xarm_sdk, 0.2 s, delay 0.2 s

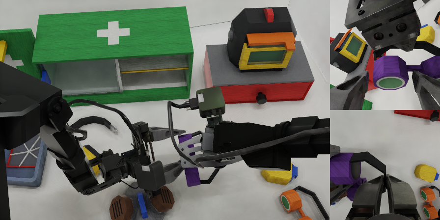R 227 -73 142, 34 -8 -94, 8 -99 11, 3. L 244 -3 156, 36 -92 -18, -69 -13 -71, 58. Camera -104 59 826, 55 -4 -83, -7 -100 0
right.set_servo_cartesian([227.0, -72.7, 142.5, 173.1, -19.6, 6.7])
right.set_gripper_position(37)
left.set_servo_cartesian([244.3, -2.8, 155.6, -104.4, -42.6, -148.8])
left.set_gripper_position(707)

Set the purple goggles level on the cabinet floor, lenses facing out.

right.set_servo_cartesian([227.2, -73.0, 142.5, 173.2, -19.6, 6.6])
right.set_gripper_position(0)
left.set_servo_cartesian([245.1, -3.1, 155.2, -104.5, -42.7, -148.6])
left.set_gripper_position(218)
